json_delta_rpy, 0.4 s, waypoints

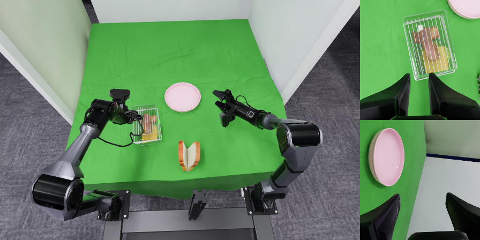R 415 -162 195, 72 65 -25, 11 24 96, 64. L 311 232 221, 40 -6 -91, -15 -99 0, 25. Camera -140 28 933, 52 -2 -86, -5 -100 -1

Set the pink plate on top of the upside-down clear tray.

{"right": {"position": {"x": -0.2, "y": -4.4, "z": -1.8}, "rotation": {"roll": -0.7, "pitch": 0.2, "yaw": -0.8}}, "left": {"position": {"x": -0.2, "y": 0.0, "z": -0.9}, "rotation": {"roll": 0.6, "pitch": -0.3, "yaw": 0.0}, "grip": 0.26}}
